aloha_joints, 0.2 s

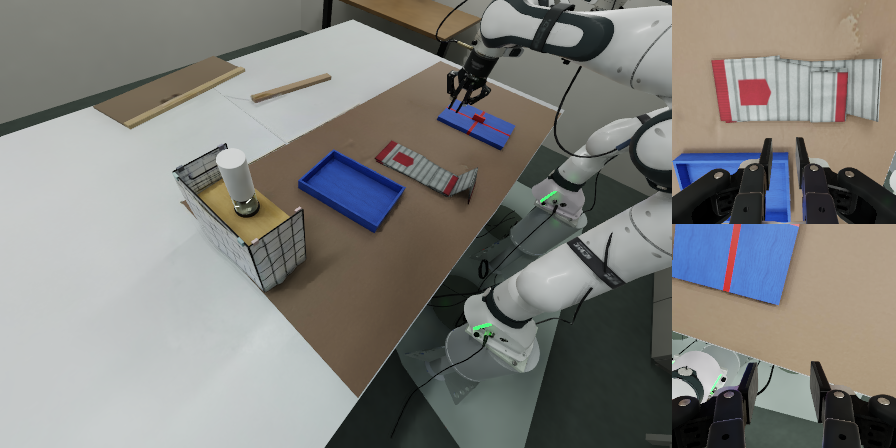R joints -17 -35 -10 -125 -6 90 -45, 311 -571 327, 0 0 -100, 34 -94 0, 40. L joints -23 -3 -11 -103 0 103 52, 476 93 285, 6 -3 -100, -99 -9 -6, 23. Camera 264 981 717, 32 -49 -81, -74 -66 11
[-0.401, -0.056, -0.193, -1.803, 0.009, 1.801, 0.911, 0.26, -0.294, -0.607, -0.181, -2.180, -0.100, 1.569, -0.786, 0.46]

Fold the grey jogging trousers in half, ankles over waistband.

[-0.391, 0.017, -0.184, -1.791, 0.044, 1.855, 0.922, 0.33, -0.294, -0.607, -0.181, -2.180, -0.100, 1.569, -0.786, 0.46]
